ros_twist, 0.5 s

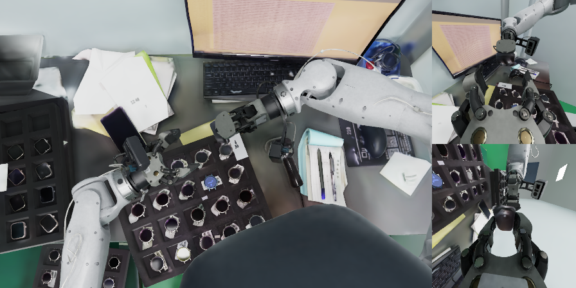R 429 -71 242, -8 96 -25, 1 25 97, 38. L 417 16 241, 18 -98 11, -98 -18 2, 79. Camera 188 28 1002, 27 -10 -96, -33 -94 0

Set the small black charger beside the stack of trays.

right_twist: {linear: {x: 0.001, y: 0.035, z: 0.012}, angular: {x: 0.10, y: -0.04, z: 0.05}}
right_gripper: {position: 0.026}
left_twist: {linear: {x: 0.002, y: -0.030, z: 0.002}, angular: {x: -0.06, y: -0.04, z: -0.09}}
left_gripper: {position: 0.078}
